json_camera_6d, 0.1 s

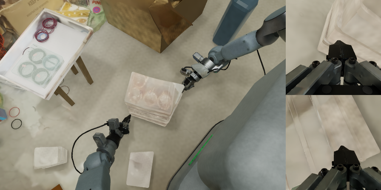R 167 5 1058, -71 69 12, 38 23 90, 0. L -65 104 1021, 39 -58 72, 85 -6 -52, 0. Camera 1064, 0 -35 -94
{"right": {"position": [0.167, 0.005, 1.058], "rotation": [-0.594, -0.682, 0.426, 0.381, 0.228, 0.896], "gripper": 0.000}, "left": {"position": [-0.065, 0.104, 1.021], "rotation": [-0.343, -0.815, -0.468, 0.854, -0.063, -0.516], "gripper": 0.000}}

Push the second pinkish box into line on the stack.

{"right": {"position": [0.167, 0.005, 1.058], "rotation": [-0.594, -0.682, 0.426, 0.380, 0.228, 0.896], "gripper": 0.000}, "left": {"position": [-0.064, 0.104, 1.021], "rotation": [-0.343, -0.814, -0.468, 0.854, -0.062, -0.517], "gripper": 0.000}}
